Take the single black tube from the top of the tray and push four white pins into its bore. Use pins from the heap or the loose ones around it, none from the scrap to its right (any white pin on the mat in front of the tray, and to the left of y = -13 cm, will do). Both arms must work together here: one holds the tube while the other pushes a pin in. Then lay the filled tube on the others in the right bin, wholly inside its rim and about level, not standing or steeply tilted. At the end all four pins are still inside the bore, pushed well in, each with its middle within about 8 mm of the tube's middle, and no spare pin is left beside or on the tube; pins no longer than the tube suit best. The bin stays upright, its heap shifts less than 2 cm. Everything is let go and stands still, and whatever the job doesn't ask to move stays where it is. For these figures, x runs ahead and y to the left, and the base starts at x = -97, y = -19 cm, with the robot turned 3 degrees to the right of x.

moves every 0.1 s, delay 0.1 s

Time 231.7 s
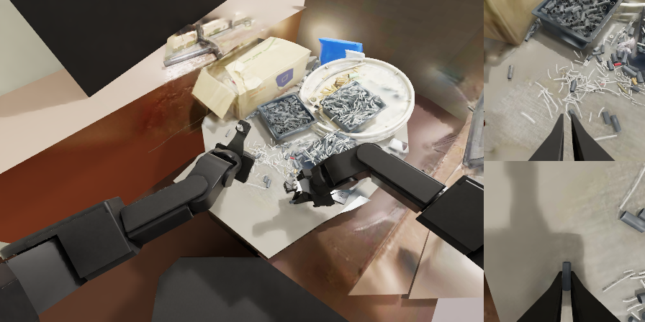C560 R539651301459591490478500598008e612582262 L503631328535569563587500452008e420593261

R498500497499499500495
R498500498500499500495
R498486499507498504505
R497473500514496506500
R495465501518496508500
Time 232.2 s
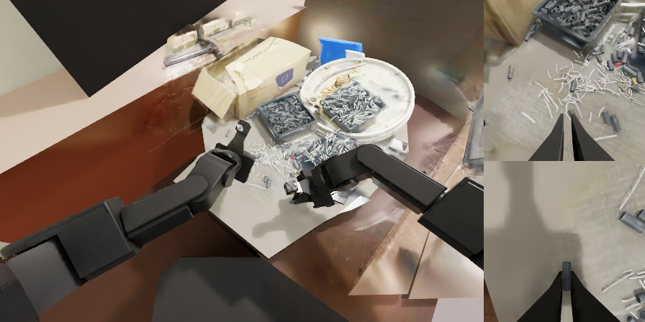C560 R539650300458591493477497597008e613581260 L503631328535569563587500452008e420593261

R490459510521496510500
R487463513522495511500
R488471510521495510500
R489477506519496509500
R488478506519495509500
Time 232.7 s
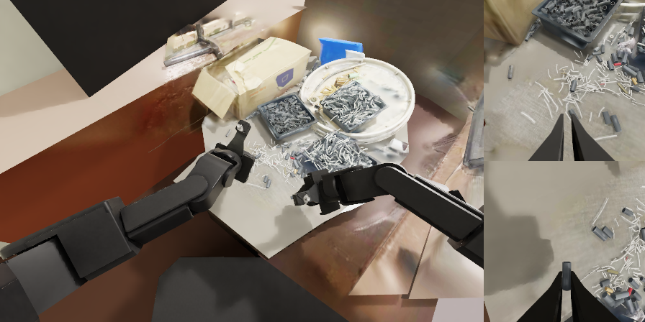C560 R538642302448583519475463590008e621579251 L503631328535569563587500452008e420593261

R487479506519495509500
R488479507519495509500
R487482504518495509500
R488483504518495508500
R488483505518495508500
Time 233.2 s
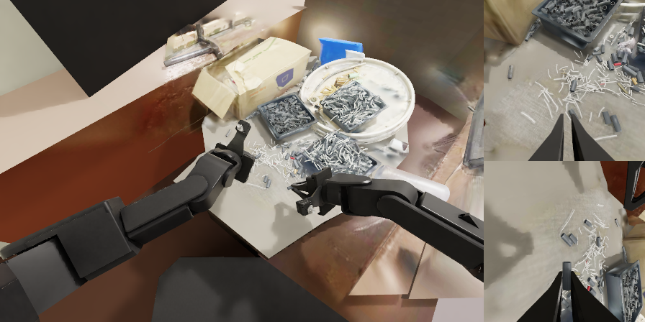C560 R535636307437565542478433571008e624579245 L503631328535569563587500452008e420593261

R487483505517495508500
R488484506517496508500 L500507511501492500513
R489486507517496508500 L500514522502484499513
R489487507517496508500 L506521525502482499508
R487487508517496509500 L506522524501481499500
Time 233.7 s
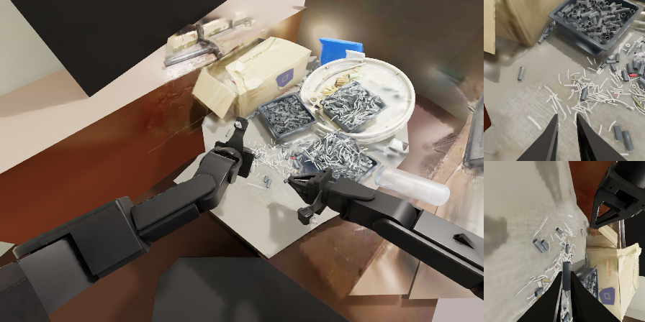C560 R532631310427542555483412544008e623581240 L502632334527566570593501464019e425595262

R485487508516496509500 L502524522500481500500
R487488509515497508500 L501522521500483500500
R490489508511498506500 L502517514499488500500
R491490507508498505500 L501516511498494500500
R492487506508498505500 L501514510
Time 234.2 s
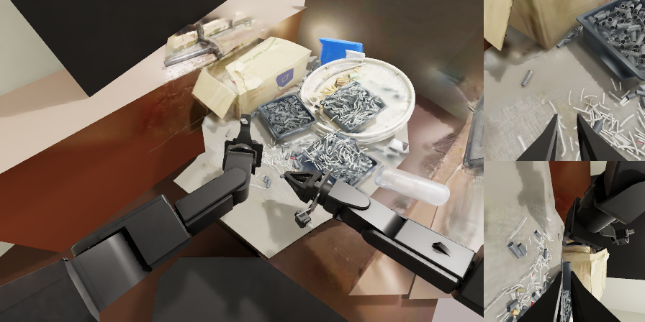C560 R529628312422521559490403521008e619585239 L504640344509564576599500489020e441599263

R492488507507498504500 L501512510
R491489506505498504500 L504507509
R492488506505499504500 L505505508
R492486506506499504500 L504506507
R492486506506498504500 L504506507
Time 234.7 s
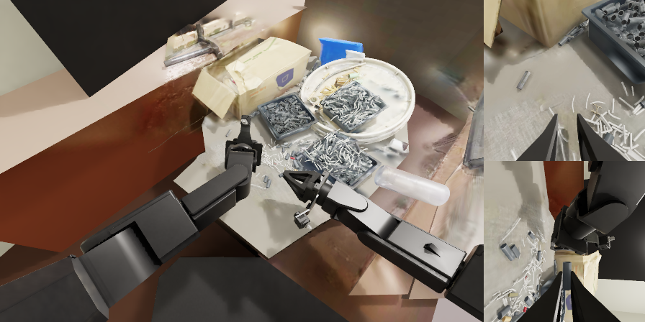C560 R528628313421514559493401514008e618587239 L504644347507565576599501490020e444599265

R492488506505498504500 L504505507
R492488506504499503500 L504504506
R492487506504499503500 L503501504
R492486505503499503500 L503500502
R493487505502499502500 L503499501
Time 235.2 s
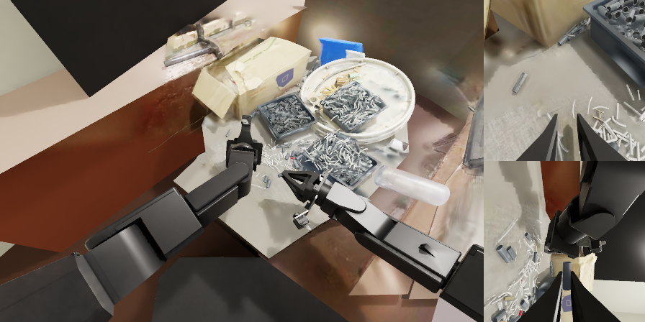C560 R528628313420510559495401510008e616588239 L504646349507565576600501490020e446599265

R493487505502498502500 L503499501
R493485505503498503500 L503499501
R495487506503499503500e497502501 L503499501
R495490505 L502500501
R497492505
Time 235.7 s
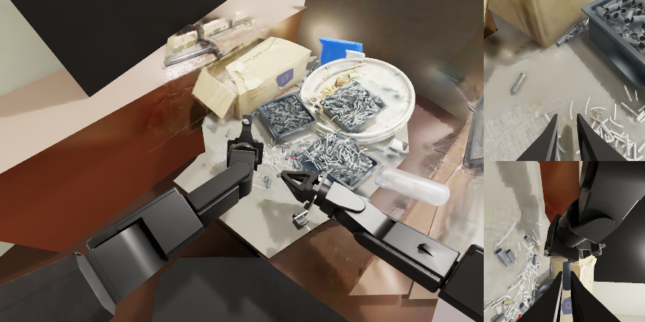C560 R527627313419509558496401510008e616588239 L505646349507565576600500490020e446599266

R500496502
R501497502
R501497502
R501497502
R501498502
hold
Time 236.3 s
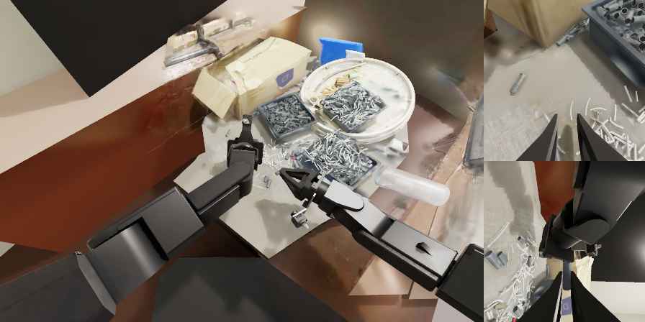C560 R526626313419508558497400509008e615588239 L505646349507565576600500491020e447599266

hold
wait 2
L501502502
L502505503
L501504502
L500505501
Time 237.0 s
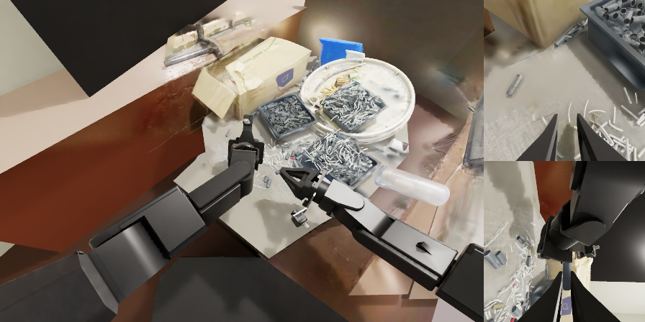C560 R526625314419508558497400509008e615588239 L505647350507565576600500490020e447599266

L500505502
L501506502
L501506503
L500504502
L498503500
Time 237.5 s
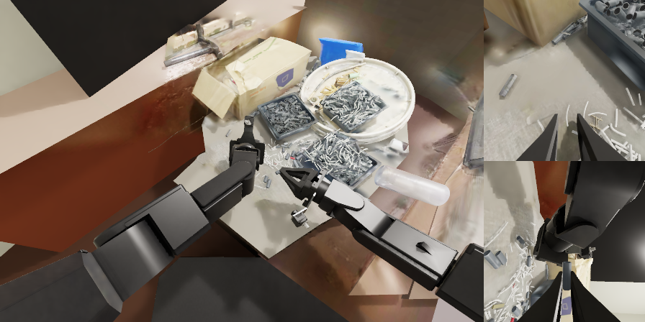C560 R526625314419508558497400509008e615588239 L506649351507565576600500490020e449599267

hold
hold
L499502500
L499503500
L499502499
hold
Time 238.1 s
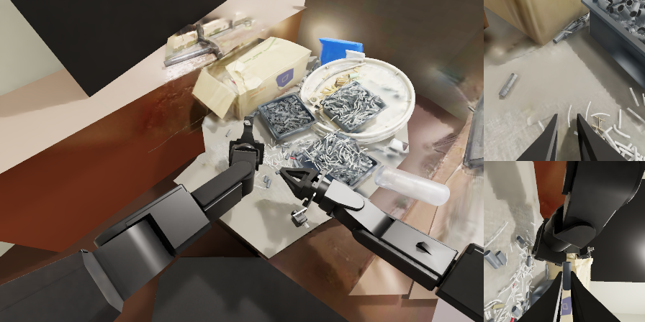C560 R526625314419508558497400509008e615588239 L506650351507565576600500491020e449599267

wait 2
L500501500
L501502499
L500503499
L500503499
L500502499
L500503499
L500502499
L500503499
L500502499
L500502499
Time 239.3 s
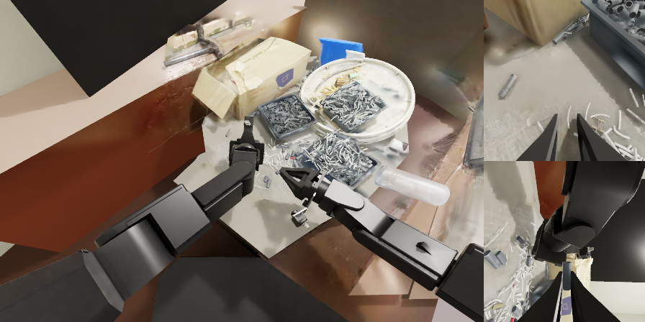C560 R526625314419508558497400509008e615588239 L506650351507564576600500491020e449599267

hold
L500501499500500500495
L499501499500500500495
L499501500500500500492
L498501500500500500493
L498501500500500501494
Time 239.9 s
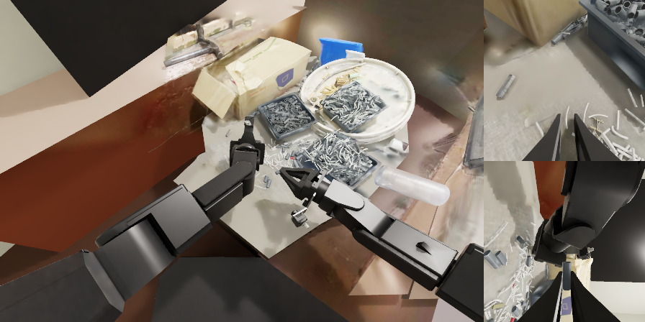C560 R526625314419508558497400509008e615588239 L506650351508564576600500490011e450599267

L498500500500500501495
L498500500500500501495
L498500500
L497500500
L497501500
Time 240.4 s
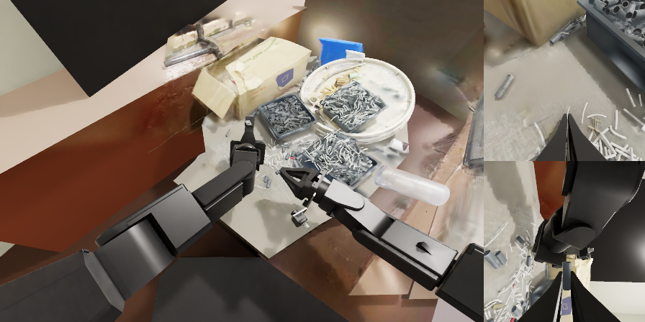C560 R526625314419508558497400509008e615588239 L507650351508564576599499490001e449599267

L498500500
L499484498500503500506
L499467497500507500500
L499463487503512499500
L502466477505514498500
L506475472504514499500
L508482465501514499500
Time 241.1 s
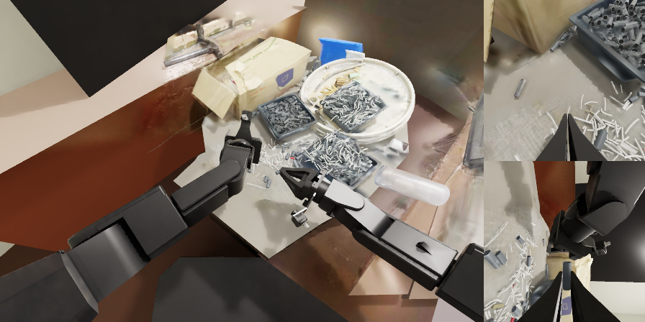C560 R526625314419508558497400509008e615588239 L505640346516566574598500478001e438597266

L507480464501515499500
L504478468502514499500
L504478467502514499500
L506479463502515498500
L505480464502514498500
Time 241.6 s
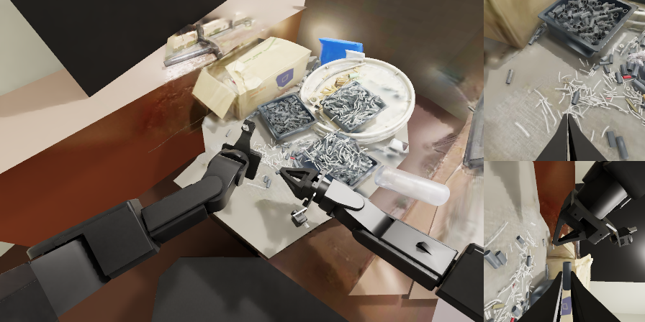C560 R526625314419508558497400509008e615588239 L507633331532566568590500457001e426596261

L503481464501513499500
L505479463501514499500
L505479465501514499500
L504480465501514499500
L504481468501514499500
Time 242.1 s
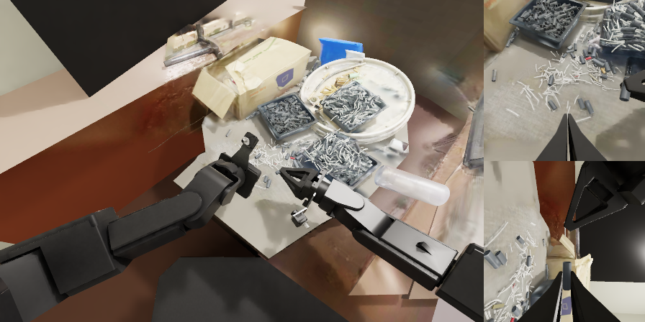C560 R526625314419508558497400509008e615588239 L508625316546565560579500439001e416592258

L504483470501513499500
L503487479500508499500
L508494491500505499500
L513498498501503499500
L514501500
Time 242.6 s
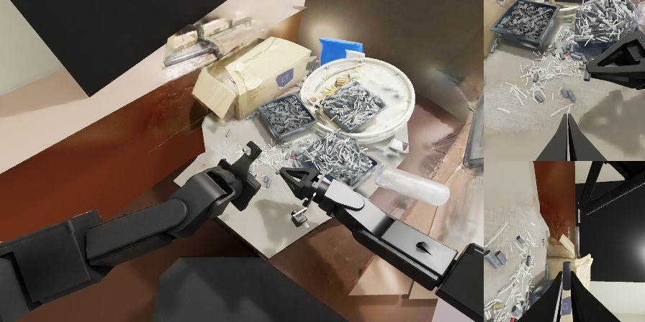C560 R526625314419508558497400509008e615588239 L509621307553566554571501429001e411590257

L516499502
L514497503
L512497503
L512497503
L513497503
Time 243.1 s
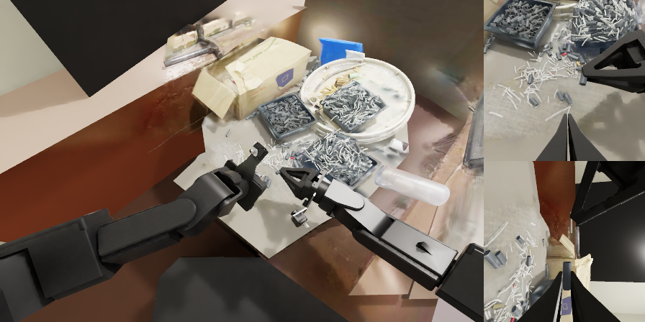C560 R526625314419508558497400509008e615588239 L512623308553566553570500429001e414591259

L513497504
L510496502
L508495501
L506494500501502498500
L506494500
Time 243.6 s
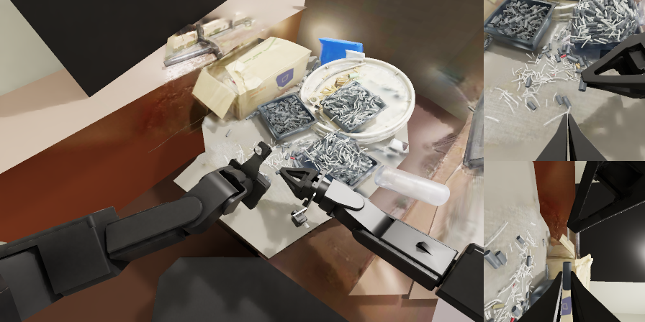C560 R526625314419508558497400509008e615588239 L514624309553566553571500429001e416592260

L506494500
L505494500
L505495499
L505497499
L504498499
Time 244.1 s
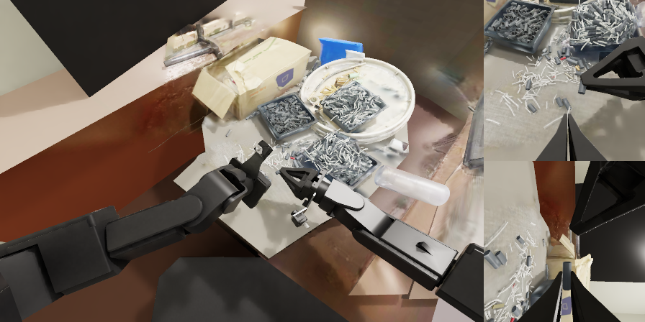C560 R526625314419508558497400509008e615588239 L515623309554565553570500429001e416592260

L502499499
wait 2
L502502499
L505504498
L507504497
L507506496
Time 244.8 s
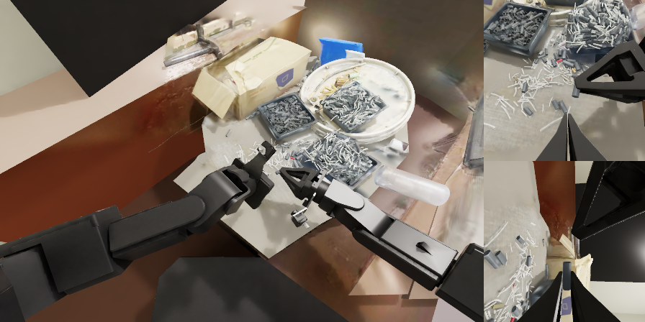C560 R526625314419508558497400509008e615588239 L517623308556565552569499428001e417592260

L502506498
L501505500
L501504502
L501503502
L500503501
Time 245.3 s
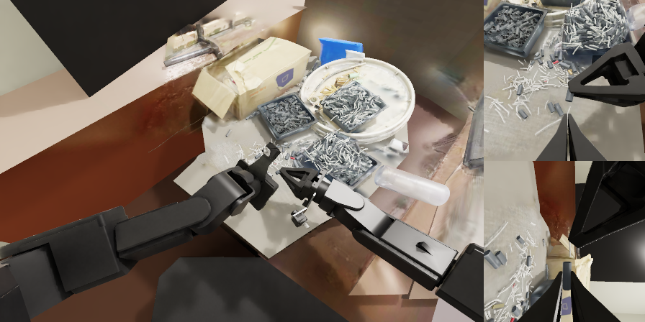C560 R526625314419508558497400509008e615588239 L519624308556564552569499427001e419593261

L499502501
L499502501
L499502500
L499502501
L499502500
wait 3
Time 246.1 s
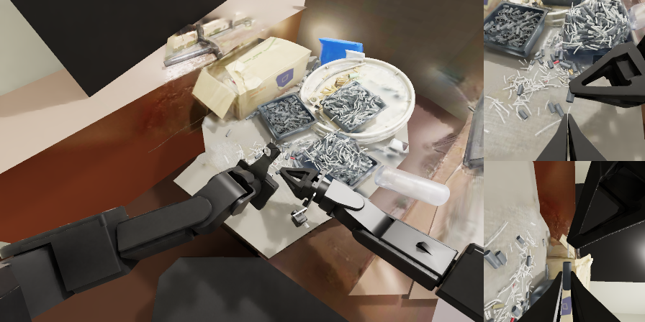C560 R526625314419508558497400509008e615588239 L519624309556565552569499428001e420593261

hold
L500501501
L501502502
L501502502
L502501502
L503501502
L505500503
L506499503
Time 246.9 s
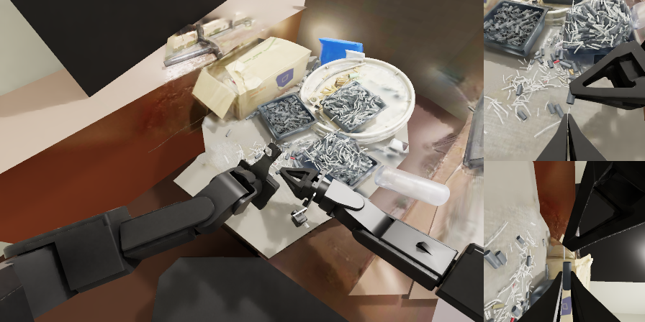C560 R526625314419508558497400509008e615588239 L520625309555565552569499428001e421593261

L507498505
L508496506
L510495506
R498499498 L508495505
R497499498 L506496503
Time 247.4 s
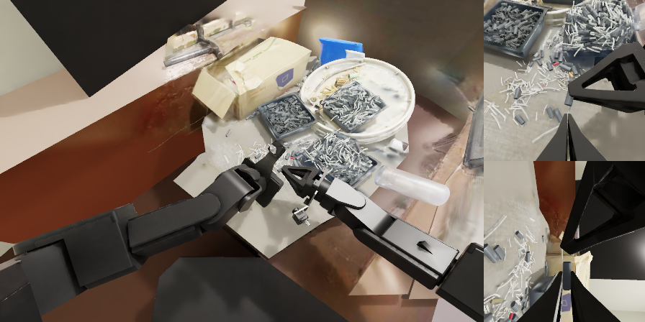C560 R528625315420508559496400508008e616588239 L522626311554566552570499429001e423594262

R496499497 L504496502
R496499498 L504496503
R496499497 L504496503
R496499497 L504496502
R496499497 L504496501
R496499497 L503496501
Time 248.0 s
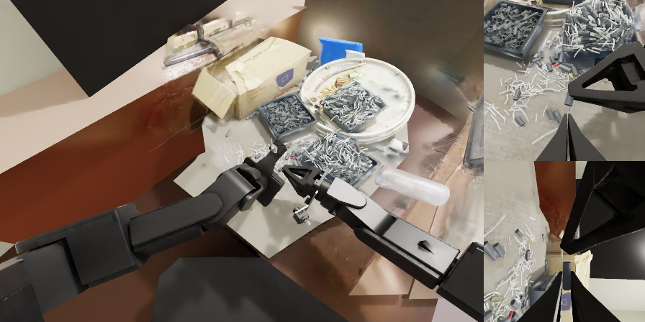C560 R528625315420508560496400508008e616588239 L523626311554566552570499428001e423594263

R496499497 L503496501
R496499497 L503496501
R496500497 L503496501
R496499497 L503496501
R496500497 L503496501
R496500497 L503497501
R496500497 L503496501
R496500497 L503497501
R497500497 L503496501
R500502500
R500502500
L493508496
L486516492
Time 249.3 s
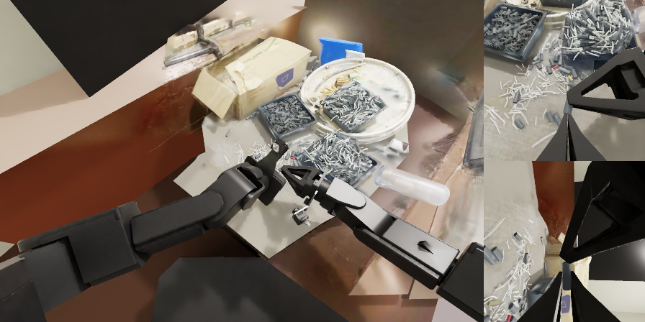C560 R527625315419507559497400508008e616588239 L523625312555565553570500428001e423594263

R500502499 L477515487
L471512484498500503500
R503501502 L465503482498499503500
R506501503 L464495482
R506501503 L480493489
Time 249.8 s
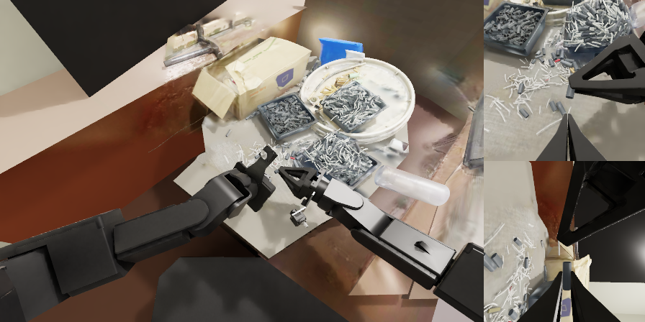C560 R525625314418507558498400508008e615589239 L517625307556563553568500427001e418593260

R506501503 L495494499
R504500502 L501499505
R503500501 L504499506
R502500501 L502504505
R502500501 L500508504
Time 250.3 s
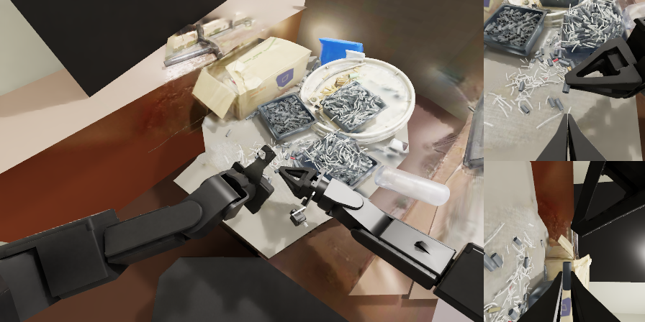C560 R525625314419507558498400508008e615589239 L517622306557564552568499427001e416592259

R502501500 L498508503
L496506502
L494505501
L494505501
L494505501
L494504501
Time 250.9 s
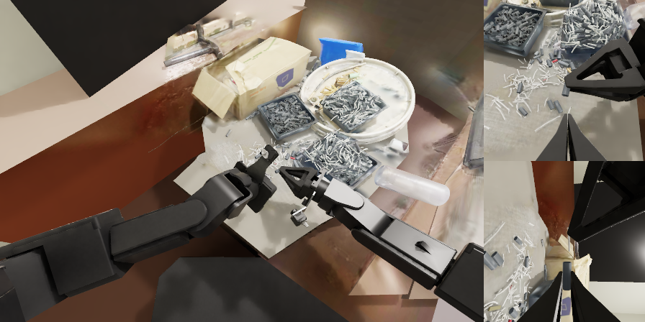C560 R526625314419507558497400508008e615589239 L518623307556564552568499427001e418593260

L495503500
L496502500
L498502500
L498502500
L498501500
L498501500
L498500500
L498501500
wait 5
L501500503
L501499505
L502499508
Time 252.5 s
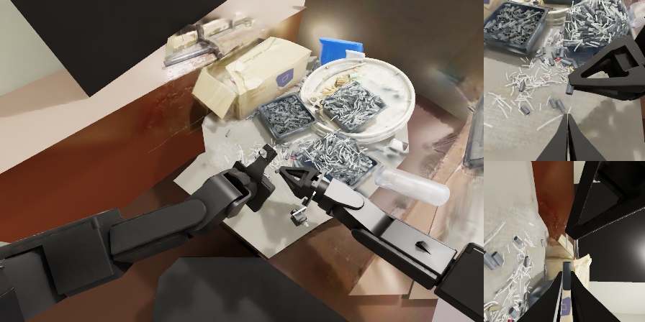C560 R526625314419507558497400508008e615589239 L517624307555565553569500428001e417592260

L503499506
L505498505
L508497504
L507497504
L508496503
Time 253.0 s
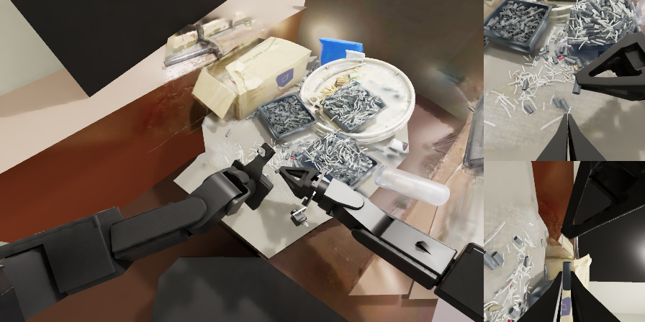C560 R526625314419507558497400508008e615589239 L516625309554566553570501428001e417592260

L508495502
L508495502
L508495502
L508495502
L507496501
L505498500
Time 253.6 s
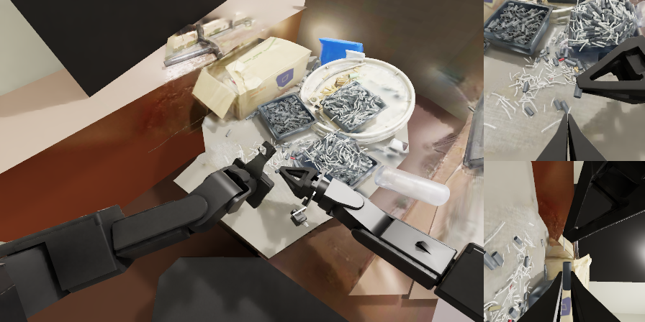C560 R526625314419507558497400508008e615589239 L517624310554565553570501428001e418592261

L502500500
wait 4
L502501498
L503501497
L504500499
L504499500
L502500500
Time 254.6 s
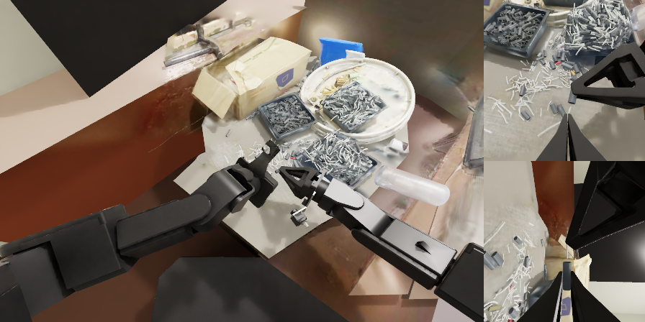C560 R526625314419507558497400508008e615589239 L519624310555565552569499428001e419593261

hold
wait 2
L500500501
hold
L501500502
L502500501
